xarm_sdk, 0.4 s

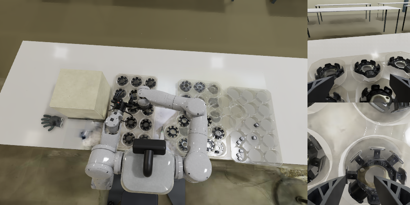R 376 61 52, 1 0 -100, 10 -99 0, 37. L 459 199 127, 95 -17 -28, -18 -98 -1, 80. Camera 1 -10 1201, 35 1 -94, 7 -100 2
right.set_servo_cartesian([375.5, 61.4, 51.6, 179.9, -0.4, 5.8])
right.set_gripper_position(393)
left.set_servo_cartesian([458.7, 198.5, 127.0, -178.0, -73.7, -12.1])
left.set_gripper_position(850)

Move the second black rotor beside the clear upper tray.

right.set_servo_cartesian([376.6, 65.5, 29.0, 180.0, -0.1, 4.4])
right.set_gripper_position(379)
